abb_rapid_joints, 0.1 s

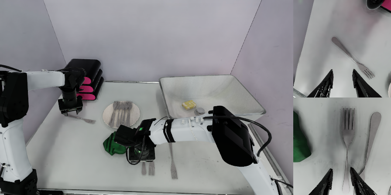R joints 71 131 100 -51 13 66, 182 26 20, 24 5 -97, 9 -100 -3, 37. L joints -7 115 83 -55 -15 -35, 387 395 67, 10 24 -96, 48 -86 -17, 41. Camera -166 4 677, 75 1 -66, 3 -100 2
T_ROB_R: MoveAbsJ [71.4,130.8,99.6,-51.4,12.7,65.8], vmax, fine, tool0;
T_ROB_R: g_MoveTo 36.8;
T_ROB_L: MoveAbsJ [-7.4,114.5,83.4,-55.4,-15.2,-35.0], vmax, fine, tool0;
T_ROB_L: g_MoveTo 41.2;

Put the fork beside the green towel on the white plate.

T_ROB_R: MoveAbsJ [70.8,132.1,97.8,-50.6,13.6,65.6], vmax, fine, tool0;
T_ROB_R: g_MoveTo 37.2;
T_ROB_L: MoveAbsJ [-6.6,111.7,82.7,-54.8,-12.0,-1.3], vmax, fine, tool0;
T_ROB_L: g_MoveTo 41.6;
